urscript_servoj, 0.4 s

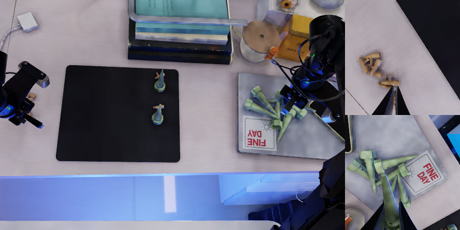R joints -10 107 97 -80 0 119, 346 -358 130, -4 -1 -100, -77 63 2, 16. L joints -3 93 57 -36 8 30, 333 261 41, 25 -16 -95, -56 -83 0, 3. Camera 1 4 849, 38 -11 -92, -1 -99 11
servoj([-0.1819, 1.8635, 1.6956, -1.3997, 0.0047, 2.0857]) # right
rq_move(207) # right
servoj([-0.0450, 1.6232, 0.9999, -0.6366, 0.1365, 0.5245]) # left
rq_move(246) # left

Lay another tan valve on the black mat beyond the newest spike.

rq_move(253) # right
servoj([-0.0433, 1.6202, 1.0069, -0.6431, 0.1499, 0.5336]) # left
rq_move(255) # left
